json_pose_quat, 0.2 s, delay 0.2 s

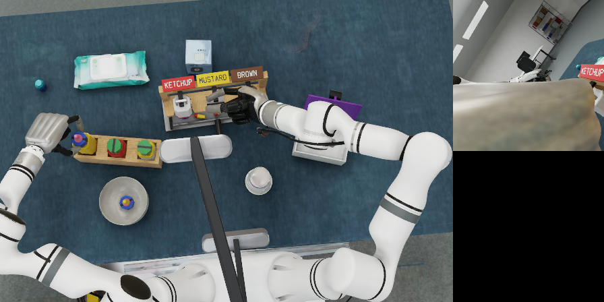R 414 25 305, 25 96 10, 57 -7 -82, 58, tips -21 88 129, -33 140 146, -32 81 87, -42 81 67, -56 83 54. L 399 367 163, -14 -54 -83, 97 -25 0, 35, tips -3 93 121, 13 128 146, 18 80 84, 35 78 77, 50 82 63. Camera 63 27 1569, 18 -2 -98, -11 -99 0
{"right": {"position": [0.414, 0.025, 0.305], "rotation": [0.674, -0.661, -0.117, -0.308], "gripper": 0.058, "thumb": [-0.021, 0.088, 0.129], "index": [-0.033, 0.140, 0.146], "middle": [-0.032, 0.081, 0.087], "ring": [-0.042, 0.081, 0.067], "little": [-0.056, 0.083, 0.054]}, "left": {"position": [0.399, 0.367, 0.163], "rotation": [0.180, 0.755, 0.587, -0.232], "gripper": 0.035, "thumb": [-0.003, 0.093, 0.121], "index": [0.013, 0.128, 0.146], "middle": [0.018, 0.080, 0.084], "ring": [0.035, 0.078, 0.077], "little": [0.050, 0.082, 0.063]}}

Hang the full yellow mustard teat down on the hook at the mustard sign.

{"right": {"position": [0.397, 0.034, 0.295], "rotation": [0.653, -0.649, -0.144, -0.363], "gripper": 0.064, "thumb": [-0.021, 0.088, 0.128]}, "left": {"position": [0.395, 0.359, 0.207], "rotation": [0.158, 0.747, 0.598, -0.244], "gripper": 0.000, "thumb": [-0.003, 0.093, 0.122]}}
